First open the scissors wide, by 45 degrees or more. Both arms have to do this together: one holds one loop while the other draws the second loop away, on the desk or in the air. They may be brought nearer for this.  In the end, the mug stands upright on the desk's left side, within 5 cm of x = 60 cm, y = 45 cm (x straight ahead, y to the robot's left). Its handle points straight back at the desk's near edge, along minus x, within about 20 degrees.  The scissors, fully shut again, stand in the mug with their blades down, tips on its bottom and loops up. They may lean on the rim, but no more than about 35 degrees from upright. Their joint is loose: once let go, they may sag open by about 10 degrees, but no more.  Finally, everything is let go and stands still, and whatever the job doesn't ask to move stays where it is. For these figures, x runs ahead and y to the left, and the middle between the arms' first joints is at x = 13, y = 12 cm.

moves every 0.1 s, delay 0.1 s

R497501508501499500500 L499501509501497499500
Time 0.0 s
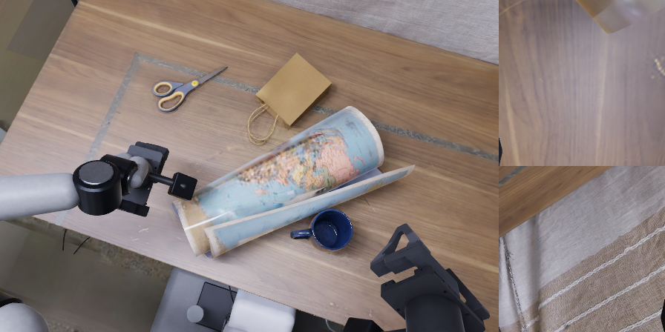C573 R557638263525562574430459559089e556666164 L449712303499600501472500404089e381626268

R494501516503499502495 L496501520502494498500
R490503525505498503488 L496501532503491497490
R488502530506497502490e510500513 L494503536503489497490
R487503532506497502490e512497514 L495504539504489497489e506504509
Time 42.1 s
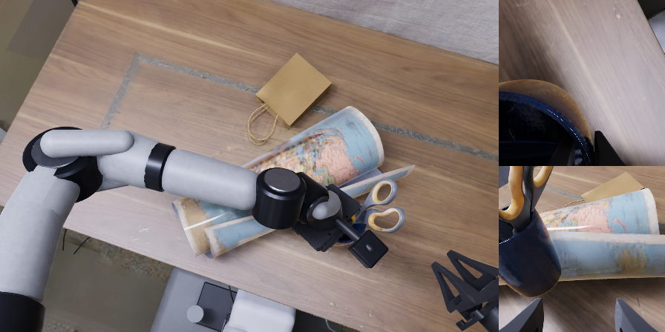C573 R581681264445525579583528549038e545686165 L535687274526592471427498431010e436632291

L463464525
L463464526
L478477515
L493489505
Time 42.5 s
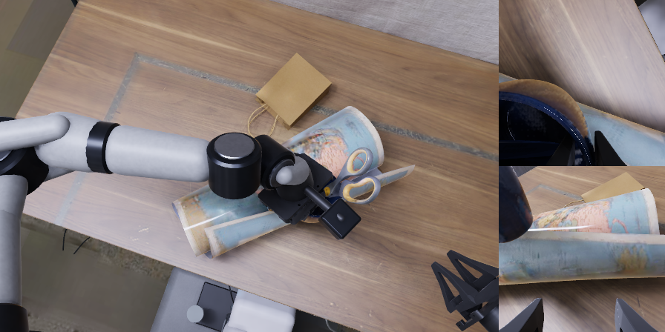C573 R580681264445525579583528549038e545686165 L521676284525593472429498430010e424624290

L501497496
L502497496
L502497496
L502497496
L501497497
L501497498
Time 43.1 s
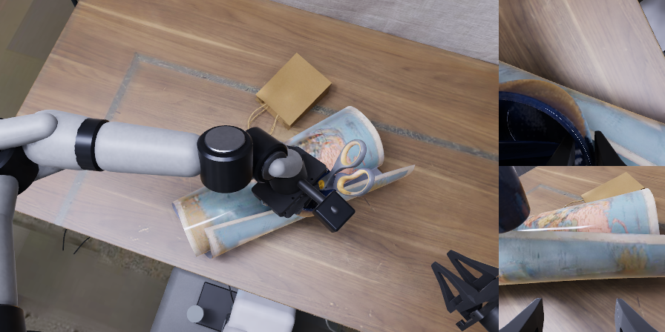C573 R580681264445525579583528549038e545686165 L521675283525592471429498430010e422623290

L501498499
L501498500
hold
hold
hold
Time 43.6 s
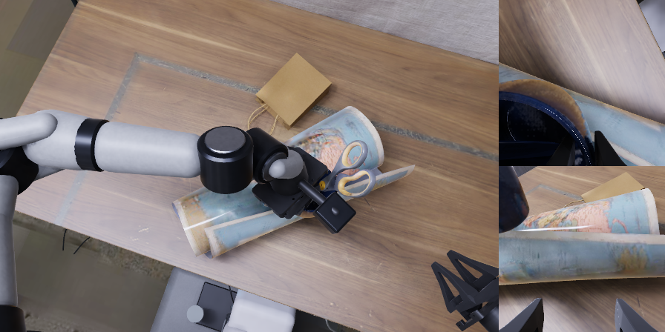C573 R581681264445525579583528549038e545686165 L521675283525592471428498430010e421622289

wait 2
L490500508500496500490
L479501515500493500490
L470503523500489500490
L467505529500487500490
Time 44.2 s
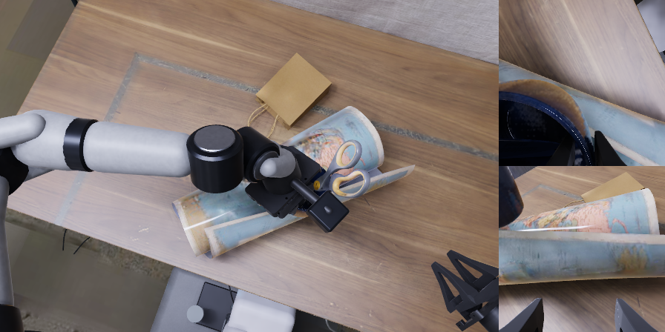C573 R581681264445525579583528549038e545686165 L516674286528592473432499427010e416622288

L469505524500489500490
L469505522500489501490
L468504523500488501490
L470503523500489500490
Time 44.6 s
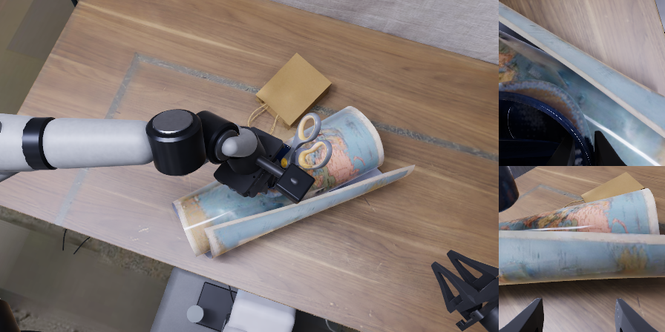C573 R580681264445525579583528549038e545686165 L504675294531592476443498418010e406621284

L469504524500489500490
L468505523500489500490
L470504522500489500490
L470503523500489500490
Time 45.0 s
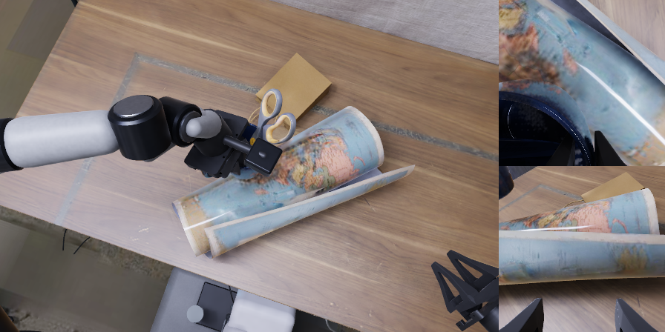C573 R580681264445525579583528549038e545686165 L493676303534592481456498410010e397619280

L468504522500489500490
L469504522500490501490
L469504522500490501490
L468503523500489500490
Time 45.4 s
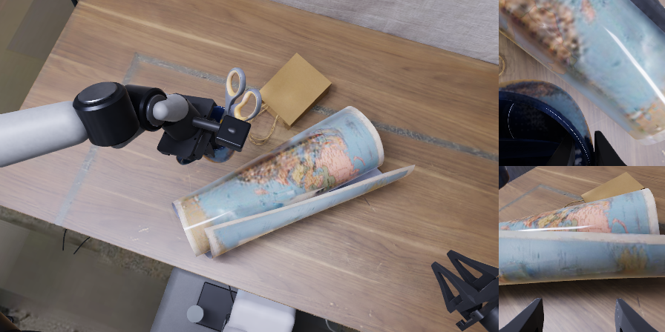C573 R580681264445525579583528549038e545686165 L483676310536592485466498406010e390618274

L469504522500489500490
L466505525500488501490
L466504524500489500490
L468503523501489500490
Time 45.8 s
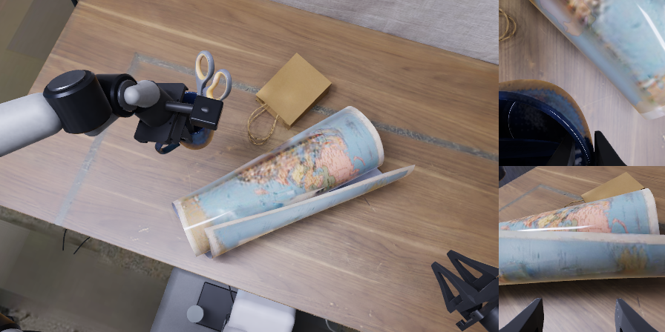C573 R581681264445525579583528549038e545686165 L472677318538592490479497402010e386616270

L466503524501488501490
L466504523500488501490
L468504523500489500490
L467505523500489500490
